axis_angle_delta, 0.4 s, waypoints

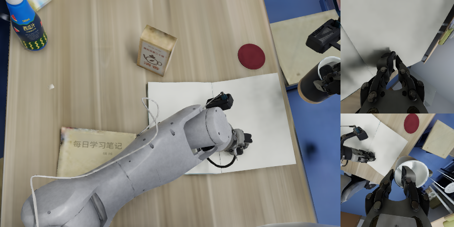R 399 -281 272, 29 10 -95, 53 -84 8, 20. L 314 -164 57, -2 -67 -74, -2 -74 67, 0. Camera 168 184 859, 29 -18 -94, -12 -98 15

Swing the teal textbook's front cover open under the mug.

right position: 0.0 1.0 -0.8; rotation: 0.15 -0.67 -0.72 0.2; gripper: 0.0
left position: -0.2 0.0 -0.1; rotation: 0.66 -0.52 -0.54 0.4
